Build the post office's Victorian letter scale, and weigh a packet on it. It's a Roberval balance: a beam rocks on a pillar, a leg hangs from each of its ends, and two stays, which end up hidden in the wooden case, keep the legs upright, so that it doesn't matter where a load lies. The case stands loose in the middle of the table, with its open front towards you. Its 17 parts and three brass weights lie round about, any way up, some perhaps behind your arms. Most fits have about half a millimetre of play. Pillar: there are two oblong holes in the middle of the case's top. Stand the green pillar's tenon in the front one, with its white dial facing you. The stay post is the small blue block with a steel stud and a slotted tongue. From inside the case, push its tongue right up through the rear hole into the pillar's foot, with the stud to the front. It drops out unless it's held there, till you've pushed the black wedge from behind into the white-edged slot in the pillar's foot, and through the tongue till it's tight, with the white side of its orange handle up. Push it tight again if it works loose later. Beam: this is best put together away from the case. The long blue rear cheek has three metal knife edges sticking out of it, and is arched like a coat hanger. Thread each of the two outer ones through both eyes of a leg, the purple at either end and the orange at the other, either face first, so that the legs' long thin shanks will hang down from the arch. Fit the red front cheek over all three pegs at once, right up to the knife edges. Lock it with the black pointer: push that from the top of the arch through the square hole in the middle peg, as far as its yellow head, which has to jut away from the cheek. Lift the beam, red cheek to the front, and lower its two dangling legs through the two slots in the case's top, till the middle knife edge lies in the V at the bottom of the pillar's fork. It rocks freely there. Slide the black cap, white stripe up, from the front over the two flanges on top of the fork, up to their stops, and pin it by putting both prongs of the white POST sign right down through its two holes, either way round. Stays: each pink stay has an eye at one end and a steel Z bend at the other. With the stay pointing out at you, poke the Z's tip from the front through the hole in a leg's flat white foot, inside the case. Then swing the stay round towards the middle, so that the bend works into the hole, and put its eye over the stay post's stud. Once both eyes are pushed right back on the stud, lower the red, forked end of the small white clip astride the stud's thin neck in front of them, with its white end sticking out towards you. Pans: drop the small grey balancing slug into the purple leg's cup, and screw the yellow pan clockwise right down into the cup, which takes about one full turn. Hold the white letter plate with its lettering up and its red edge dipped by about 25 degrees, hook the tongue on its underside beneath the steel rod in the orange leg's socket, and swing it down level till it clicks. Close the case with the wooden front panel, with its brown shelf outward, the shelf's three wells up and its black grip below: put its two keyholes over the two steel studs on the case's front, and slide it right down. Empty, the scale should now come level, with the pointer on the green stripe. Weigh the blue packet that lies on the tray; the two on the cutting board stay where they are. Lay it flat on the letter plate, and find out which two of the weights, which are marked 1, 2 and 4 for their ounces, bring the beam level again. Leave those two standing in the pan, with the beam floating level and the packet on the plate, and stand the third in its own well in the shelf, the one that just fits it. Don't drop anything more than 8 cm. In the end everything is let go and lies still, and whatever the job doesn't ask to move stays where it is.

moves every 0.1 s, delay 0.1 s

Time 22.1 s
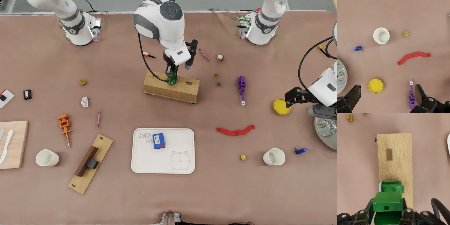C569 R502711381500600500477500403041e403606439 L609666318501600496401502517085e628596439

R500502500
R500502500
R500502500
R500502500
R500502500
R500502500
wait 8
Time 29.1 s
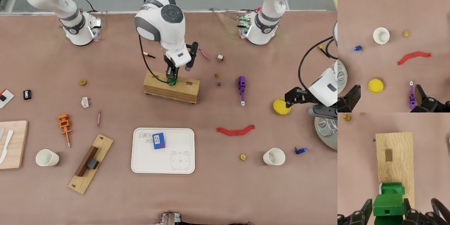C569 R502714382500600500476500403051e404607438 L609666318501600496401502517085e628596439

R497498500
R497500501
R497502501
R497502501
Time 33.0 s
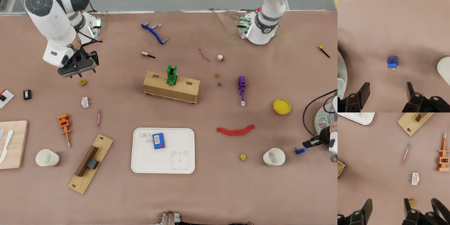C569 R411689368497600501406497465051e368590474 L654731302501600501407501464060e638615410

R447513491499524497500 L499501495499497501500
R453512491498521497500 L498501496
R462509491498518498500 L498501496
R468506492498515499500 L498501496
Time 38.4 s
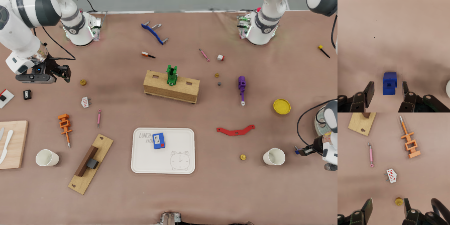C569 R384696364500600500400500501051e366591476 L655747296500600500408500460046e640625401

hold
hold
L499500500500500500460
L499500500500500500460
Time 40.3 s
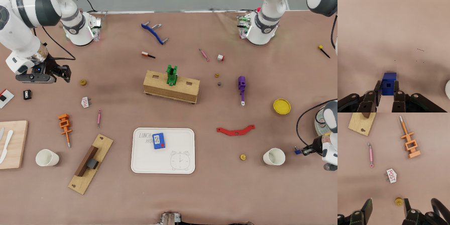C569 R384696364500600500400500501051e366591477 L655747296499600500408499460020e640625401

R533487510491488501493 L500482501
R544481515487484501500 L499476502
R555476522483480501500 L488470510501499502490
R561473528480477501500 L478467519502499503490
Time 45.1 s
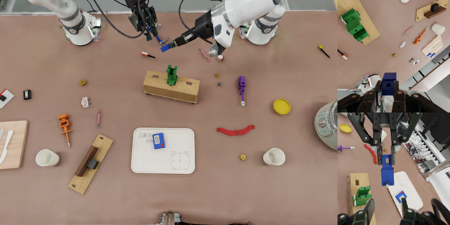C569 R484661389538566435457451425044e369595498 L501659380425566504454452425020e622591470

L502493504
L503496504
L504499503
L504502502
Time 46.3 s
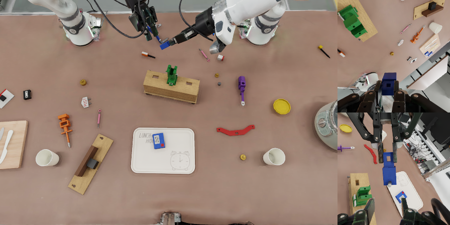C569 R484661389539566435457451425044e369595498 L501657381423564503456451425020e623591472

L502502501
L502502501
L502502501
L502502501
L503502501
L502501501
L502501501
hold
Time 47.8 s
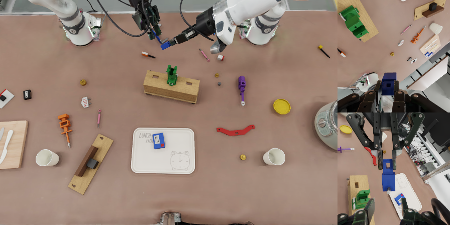C569 R488659388538565434458449425044e371595497 L502657381423564503456451425020e623591472

R520500489503501501500
R516504490503501501500
R511507490
R509509491
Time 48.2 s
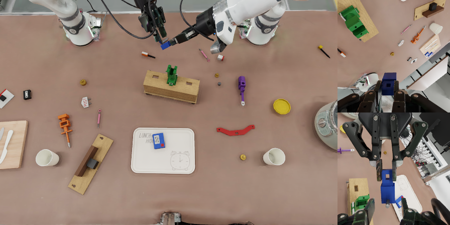C569 R493659385537567435460449424044e375594492 L502657381423564503456451425020e623591472

R508509492
R507509492
R508508492
R507507493
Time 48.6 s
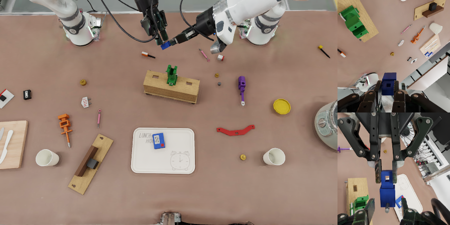C569 R494661383536567436460449424044e377593489 L502657381423564503456451425020e623591472

R507505494
R506503496
R506502498
R506501499
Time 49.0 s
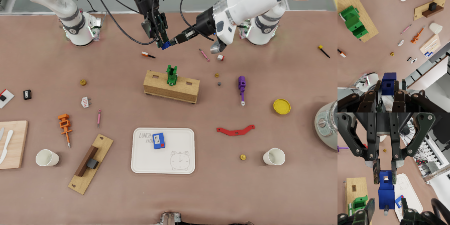C569 R494662382536568436460449424044e378593488 L502657381423564503456451425020e623591472

R505501499
R505502499
R504502498
R504502498
R504502498
R505502498
R505502499
R504502499
R504501499
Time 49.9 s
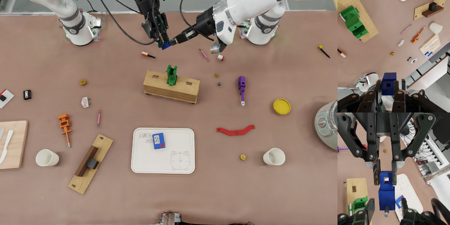C569 R495662382536568436459449424044e378593487 L502657381423564503456451425020e623591472

R503501499
R503500499
R503501499
R503501499
R503501499
R503501499
R503501499
R503501499
R503501499
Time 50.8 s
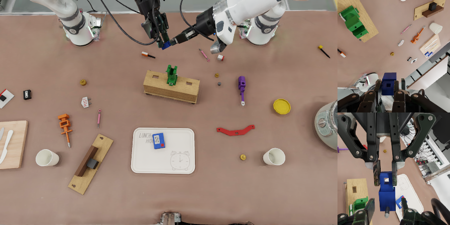C569 R495662382536568436459450424044e379593487 L502657381423564503456451425020e623591472

hold
hold
hold
hold
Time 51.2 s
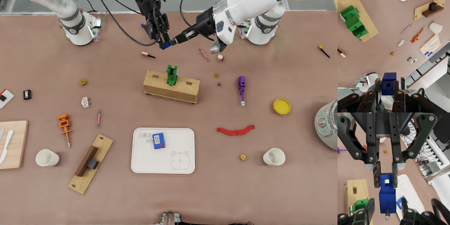C569 R496663381536568436459450424044e379593486 L502657381423564503456451425020e623591472

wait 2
R500501499
R501503497499500499500
R502504496
R503506495
R502505496
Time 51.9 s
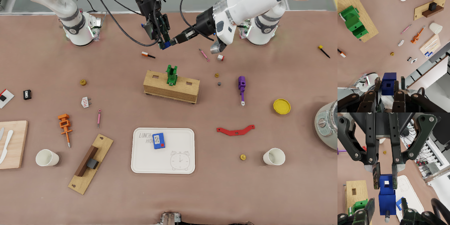C569 R496663380537567435458450424044e380593485 L502657381423564503456451425020e623591472

R502504498
R501501499
hold
hold
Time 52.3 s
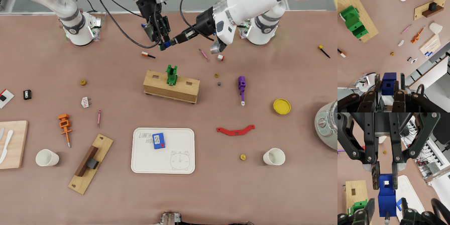C569 R497664380537567435458450424044e381593485 L502657381423564503456451425020e623591472

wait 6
R500500500500500500460
R500500500500500500460
R500500500500500500460
R500500500500500500471
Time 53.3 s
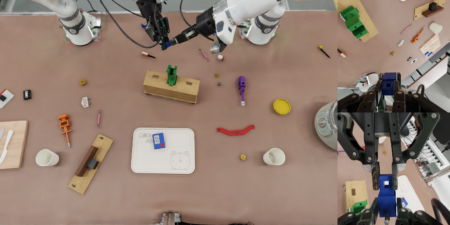C569 R497664380537567435458450424027e381593485 L502657381423564503456451425020e623591472

R500500500500500500474
R500500500500500500474
R500500500500500500474
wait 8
L500500500500501500514
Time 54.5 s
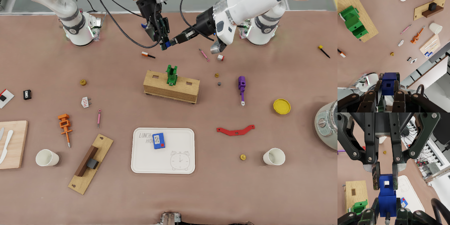C569 R497664380537567435458450424026e381593485 L502657381423564503456451425020e623591472

L500500500500501500512
L500500500500501500512
L500500500500500500506
hold
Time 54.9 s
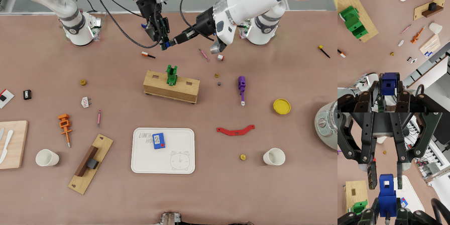C569 R497664380537567435458450424026e381593485 L502657381423564503456450425032e623591472

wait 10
L507494500
L514488500
L521481500
L527476501
L526476503
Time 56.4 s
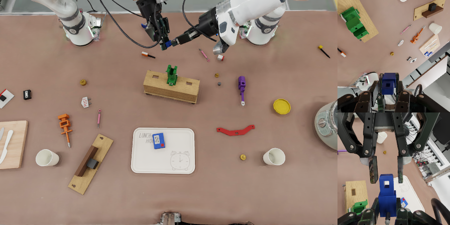C569 R497664380537567435458450424026e381593485 L504655380423563504456451425032e624591473

L524479504
L518487505
L514495505499500497500
L511500504500500496500
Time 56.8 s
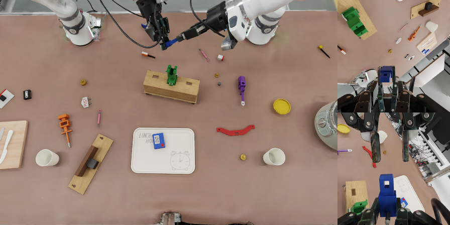C569 R497664380537567435458450424026e381593485 L508649380421562504457450425032e625591476

L510502504500500496500
L510502503500500496500
L510501503499500496500
L510501503499500496500
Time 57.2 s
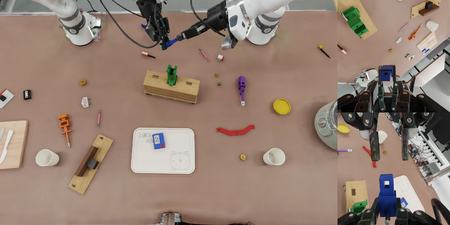C569 R497664380537567435458450424026e381593485 L509649380421562504457450425032e626591477

L510501503499500496500
L510501503499500496500
L510501503499500496500
L508500502500499497500
L506499502
L503500502
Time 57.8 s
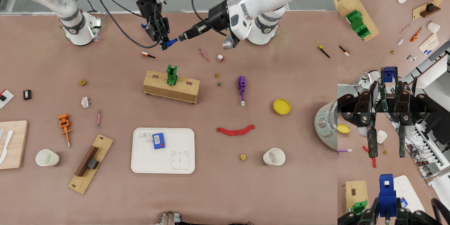C569 R497664380537567435458450424026e381593485 L510649380423564504455451426032e626591477

L502501502
L501501502
L501501502
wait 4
R497504503498503498490
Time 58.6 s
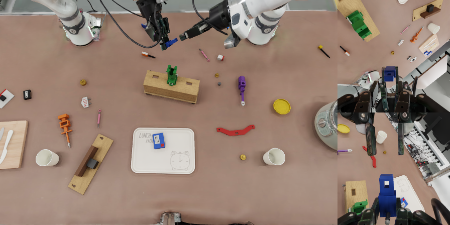C569 R497664380537567435458450424026e381593485 L511649381423564504455451425032e626591478

R494508507497506495490
R489514512495510492490
R481519516493514490490
R471522518489518489490
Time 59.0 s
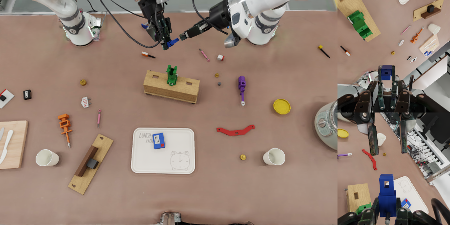C569 R498667382538565434451454426026e383594487 L511649381424564504455451425032e626591479

R463524519486521488490
R458525518483524488490
R455525515482525488490
R455524512481526488490
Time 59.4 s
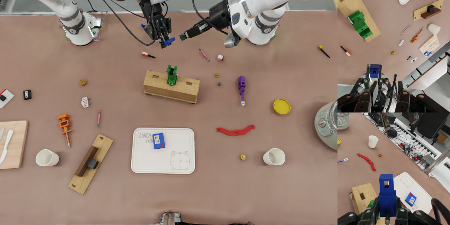C569 R495677391535558426434459437026e389602504 L511649381424565504455451425032e626591479

R456522509481525486490
R458521507480525486490
R459521506480525485490
R467510500483519489490
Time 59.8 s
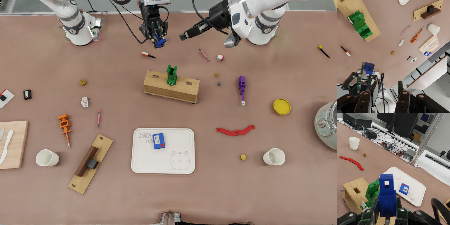C569 R487689399523546414417464458026e395619527 L511649381424565504455451425032e626591479

R470510501484517489490
R470512503485518488490
R473510503488515489490
R474514507488515489490
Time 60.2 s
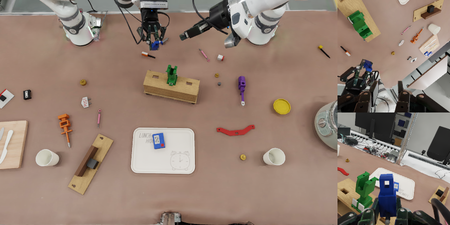C569 R481697402512535407408469477026e396635538 L511649381424565504455451425032e626591479

R475516508487516488490
R478512505488514489490
R478516506487515489490
R477519506487516488490
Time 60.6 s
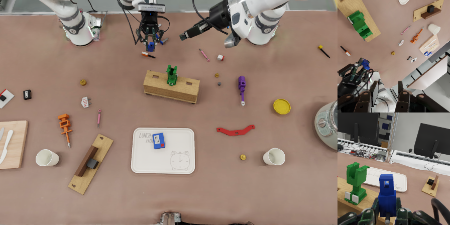C569 R476706407502529404403478492026e395644542 L511649381424565504455451425032e626591479

R479516504488514490490
R481516503488513491490
R483514501489512491490
R483512499490511492490
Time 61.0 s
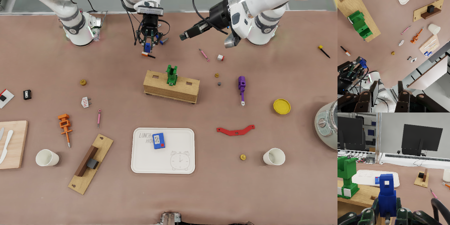C569 R472714412491523403401487506026e394651545 L511649381424565504455451425032e626591479

R487507495491508494490
R488506493492508495490
R488505491493507496490
R488505491494507496490
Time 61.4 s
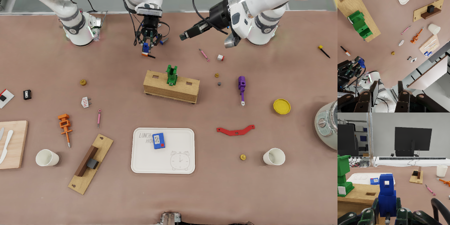C569 R470718415486518403401494513026e394657547 L511649381424565504455451425032e626591479

R489505491494507497490
R489504491495506497490
R490504491495506497490e506521501
R489504491495506497490e506520501
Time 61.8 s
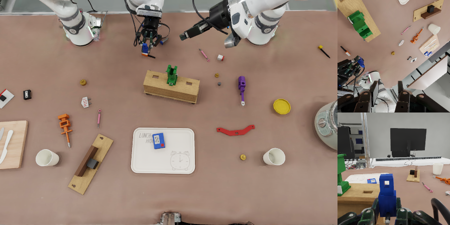C569 R469721416483517403401497517026e395659547 L511649381424565504455451425032e626591479

R489505491495506497490
R490503490496505498490
R491500489496504499490
R491498488496504500490
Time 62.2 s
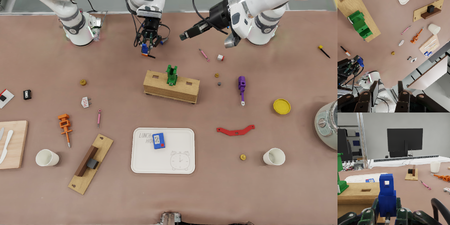C569 R468723416481516403402500519026e396659546 L511649381424565504455451425032e626591479

R491497488496504500490
R491497488497503500490
R492497488497503500490
R491498488497503500490
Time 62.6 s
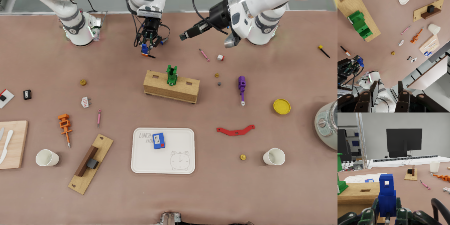C569 R468723416480516403402500520026e396660546 L511649381424565504455451425032e626591479

R491498488497503500490
R492497488497503500490
R492497488497503500490
R492498488497503500490
R491497488497503500490
R491497488497503500490
R491497488497503500490
R491497488497503500490
R491497488497503500490
R493498489497502500490
R495498492497501501490
R497498495
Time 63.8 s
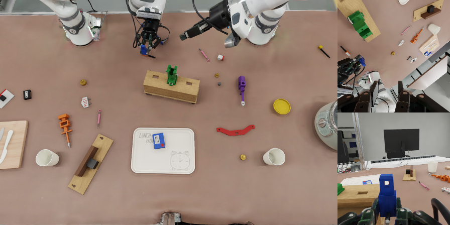C569 R466723414478514404403502522026e397661546 L511649381424565503455451425032e626591479

R498499498
hold
hold
hold
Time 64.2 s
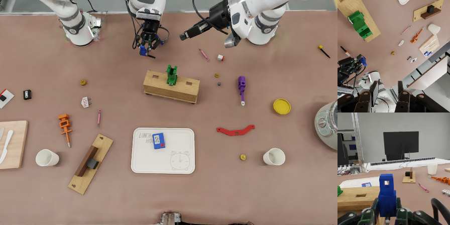C569 R466723413478513403403502523026e397664547 L511649381424565503455451425032e626591479

hold
R500498501
R500498501
R500498501
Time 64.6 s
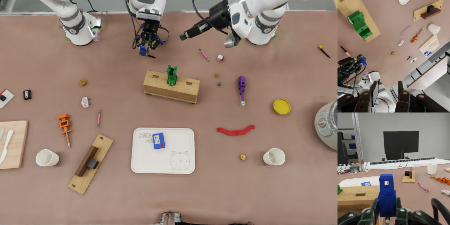C569 R466723413477513403403500523026e397664547 L511649381424565503455451425032e626591479

R500498501 L498500501499502500500e500500498
R500498501 L492501506496507499500e500499494
R500498501 L485503514492514497500e499499488
R500498500 L476506524488524495500e498498481
L467509533484533494500e496498472
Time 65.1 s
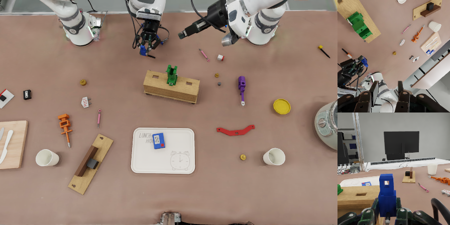C569 R466723414478513403403500522026e396664547 L509649383425566505449448431032e626591478

R499498499 L461512539481541493500e492498464
R499499499 L458515543478547493500e488499458
L457519546476553493500e482501455
L457523548474558493500e476503454
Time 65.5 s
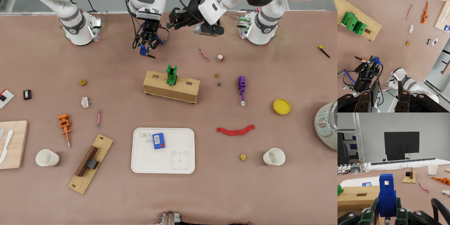C569 R466723414478512403402500522026e396664547 L499653396436575517424442470032e624591471

L459527548474562493500e469506454
L460530547473564493500e463509457
L462533545474566493500e458512461
L464534543475566493500e453515466
